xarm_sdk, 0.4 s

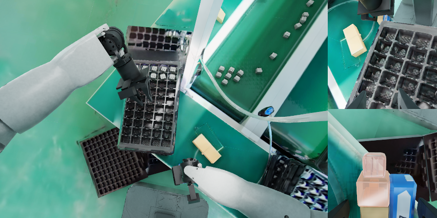R 342 -32 13, -13 -5 -99, -36 93 0, 64. L 562 164 245, -54 -52 -66, -42 85 -32, 30. Camera 404 68 918, 20 5 -98, 19 -98 -1
right.set_servo_cartesian([342.1, -32.2, 13.5, -179.9, -8.3, -158.7])
right.set_gripper_position(609)
left.set_servo_cartesian([562.0, 164.0, 244.5, -154.6, -42.7, -171.5])
left.set_gripper_position(287)

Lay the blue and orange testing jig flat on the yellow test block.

right.set_servo_cartesian([341.9, -30.3, 13.2, -180.2, -8.2, -158.6])
right.set_gripper_position(362)
left.set_servo_cartesian([562.0, 164.1, 244.5, -154.7, -42.7, -171.5])
left.set_gripper_position(297)
